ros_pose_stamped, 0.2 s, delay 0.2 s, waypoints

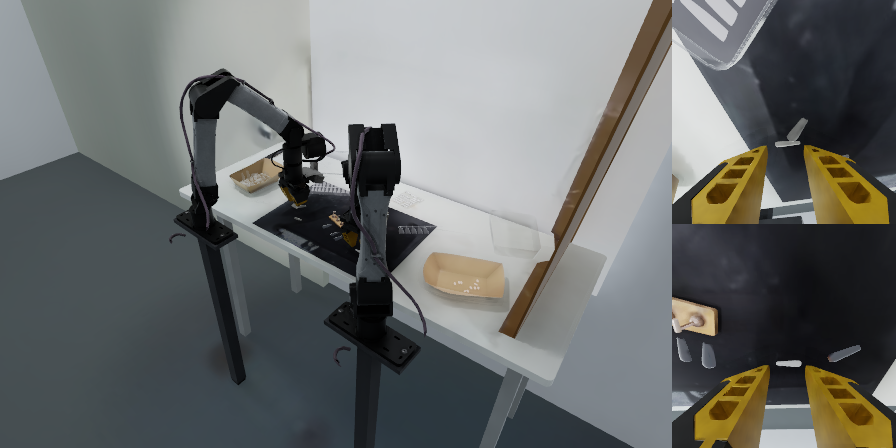R 217 -104 22, -1 -1 -100, 1 -100 1, 34. L 260 191 25, -1 1 -100, -20 -98 0, 35. Camera -539 -682 777, 61 54 -58, 66 -75 -1
right_pose: {position: {x: 0.2169, y: -0.1035, z: 0.0218}, orientation: {x: 1.000, y: 0.006, z: -0.006, w: 0.005}}
right_gripper: {position: 0.0340}
left_pose: {position: {x: 0.2603, y: 0.1914, z: 0.0247}, orientation: {x: -0.995, y: 0.103, z: 0.005, w: 0.003}}
left_gripper: {position: 0.0351}

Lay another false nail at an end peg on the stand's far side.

right_pose: {position: {x: 0.2171, y: -0.1050, z: 0.0159}, orientation: {x: 1.000, y: 0.012, z: -0.012, w: 0.006}}
right_gripper: {position: 0.0337}
left_pose: {position: {x: 0.2567, y: 0.1946, z: 0.0161}, orientation: {x: -0.998, y: 0.064, z: 0.010, w: 0.003}}
left_gripper: {position: 0.0348}
